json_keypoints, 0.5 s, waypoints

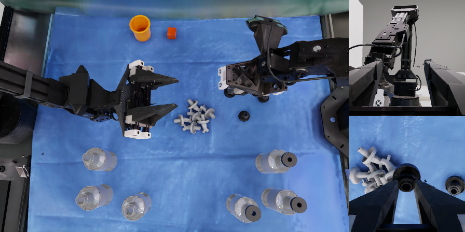R 67 -119 101, 8 35 -93, 3 -94 -35, 13. L 6 28 252, 0 -85 53, -100 1 1, 42. Camera -142 5 680, 24 4 -97, 1 -100 -4
{"right": {"points": [56.9, -161.3, 213.4, 66.3, -103.8, 107.2, 67.2, -134.9, 95.6]}, "left": {"points": [6.0, 129.6, 188.9, -25.6, 28.1, 252.7, 36.8, 27.5, 252.2]}}

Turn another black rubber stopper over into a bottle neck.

{"right": {"points": [26.5, -175.3, 241.0, 37.8, -70.1, 183.5, 39.0, -81.2, 166.9]}, "left": {"points": [5.9, 129.5, 188.8, -26.1, 28.0, 252.7, 37.3, 27.6, 252.2]}}
